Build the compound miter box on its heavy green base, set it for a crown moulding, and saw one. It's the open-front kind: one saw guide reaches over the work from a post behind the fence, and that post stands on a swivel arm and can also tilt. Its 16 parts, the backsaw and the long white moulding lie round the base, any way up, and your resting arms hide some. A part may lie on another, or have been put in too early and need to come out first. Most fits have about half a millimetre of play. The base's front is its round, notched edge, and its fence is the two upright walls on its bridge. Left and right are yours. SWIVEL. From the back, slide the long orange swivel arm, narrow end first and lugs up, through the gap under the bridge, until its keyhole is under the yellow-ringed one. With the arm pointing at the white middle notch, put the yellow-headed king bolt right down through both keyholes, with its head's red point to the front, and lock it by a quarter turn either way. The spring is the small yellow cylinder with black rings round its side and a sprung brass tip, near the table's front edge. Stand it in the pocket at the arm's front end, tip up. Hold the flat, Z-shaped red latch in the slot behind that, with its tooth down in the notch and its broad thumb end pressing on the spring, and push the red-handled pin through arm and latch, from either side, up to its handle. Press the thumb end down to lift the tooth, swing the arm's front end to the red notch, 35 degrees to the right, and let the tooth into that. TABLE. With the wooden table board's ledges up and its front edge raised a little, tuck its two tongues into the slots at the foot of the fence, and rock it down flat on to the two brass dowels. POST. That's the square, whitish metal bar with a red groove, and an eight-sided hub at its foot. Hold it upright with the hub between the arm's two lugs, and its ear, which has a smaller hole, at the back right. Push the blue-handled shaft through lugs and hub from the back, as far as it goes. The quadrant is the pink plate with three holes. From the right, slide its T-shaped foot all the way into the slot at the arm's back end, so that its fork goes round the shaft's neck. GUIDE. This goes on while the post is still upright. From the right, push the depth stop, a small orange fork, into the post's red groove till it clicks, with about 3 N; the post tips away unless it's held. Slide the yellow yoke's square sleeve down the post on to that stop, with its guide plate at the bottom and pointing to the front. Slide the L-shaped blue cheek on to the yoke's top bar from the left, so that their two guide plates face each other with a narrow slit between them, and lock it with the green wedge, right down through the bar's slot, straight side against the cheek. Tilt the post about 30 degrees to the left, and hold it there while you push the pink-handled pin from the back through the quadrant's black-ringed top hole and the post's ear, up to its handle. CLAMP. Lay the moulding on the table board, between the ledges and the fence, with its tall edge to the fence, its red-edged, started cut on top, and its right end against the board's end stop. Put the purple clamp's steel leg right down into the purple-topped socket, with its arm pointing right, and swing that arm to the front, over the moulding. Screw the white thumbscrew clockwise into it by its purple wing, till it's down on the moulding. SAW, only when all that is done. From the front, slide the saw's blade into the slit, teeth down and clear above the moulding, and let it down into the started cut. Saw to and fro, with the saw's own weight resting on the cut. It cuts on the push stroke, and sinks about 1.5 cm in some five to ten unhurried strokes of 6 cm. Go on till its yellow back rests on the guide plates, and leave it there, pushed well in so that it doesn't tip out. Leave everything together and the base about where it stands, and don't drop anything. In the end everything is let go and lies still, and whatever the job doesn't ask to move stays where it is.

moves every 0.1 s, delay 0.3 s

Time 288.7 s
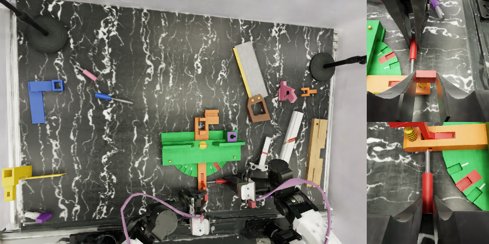C601 R567680181412546495499509600013 L549664173598520501501496400025

R496501505504501500490
R496501505505501500490
R496501505505500500490
R496501505505500500490
